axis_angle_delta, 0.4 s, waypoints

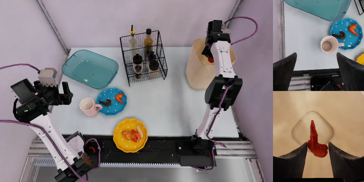R 461 -419 221, 47 -47 -75, -64 -76 8, 44. L 186 354 290, 81 -7 -58, -8 -100 1, 86. Camera -198 -23 943, 52 4 -86, 1 -100 -4

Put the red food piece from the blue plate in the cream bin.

right position: -0.7 0.8 -12.3; rotation: 0.65 0.74 -0.15 15.3; gripper: 0.0
left position: 0.0 0.0 0.0; rotation: -0.06 0.31 -0.95 0.1
